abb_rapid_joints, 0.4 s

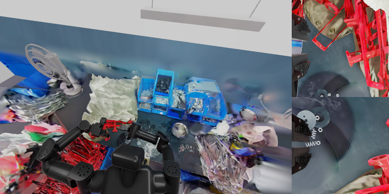R joints -58 -7 73 -87 -16 76 38, 424 93 18, 5 30 -95, 99 -15 0, 11. L joints -69 74 -72 -109 141 61 61, 378 308 139, 17 -3 -99, -17 -99 0, 26. Camera -48 -65 1234, 66 -2 -75, 1 -100 3
T_ROB_R: MoveAbsJ [-58.1,-7.3,73.3,-87.3,-15.6,75.9,38.5], vmax, fine, tool0;
T_ROB_R: g_MoveTo 10.6;
T_ROB_L: MoveAbsJ [-69.5,73.9,-71.9,-109.3,141.1,61.0,60.8], vmax, fine, tool0;
T_ROB_L: g_MoveTo 26.3;

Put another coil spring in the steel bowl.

T_ROB_R: MoveAbsJ [-61.2,-8.0,72.9,-90.7,-19.9,79.7,37.6], vmax, fine, tool0;
T_ROB_R: g_MoveTo 3.3;
T_ROB_L: g_MoveTo 26.0;
